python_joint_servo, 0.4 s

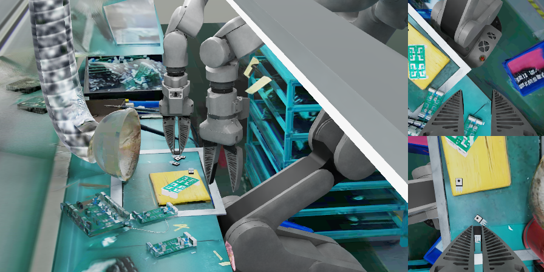R joints 23 -25 -129 -89 72 -54 31, 514 -143 44, 0 0 -100, 96 -29 0, 14. L joints -38 40 147 -86 -16 -26 -57, 516 266 117, -2 -1 -100, -59 81 0, 63. Camera 1037 1665 815, -30 -88 -36, -95 32 0
right.servo_j([0.401, -0.441, -2.254, -1.552, 1.264, -0.949, 0.539])
right.gripper.move(0.014)
left.servo_j([-0.661, 0.704, 2.570, -1.505, -0.276, -0.448, -1.002])
left.gripper.move(0.063)

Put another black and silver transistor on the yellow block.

right.servo_j([0.409, -0.441, -2.251, -1.554, 1.270, -0.955, 0.544])
right.gripper.move(0.011)
left.gripper.move(0.064)
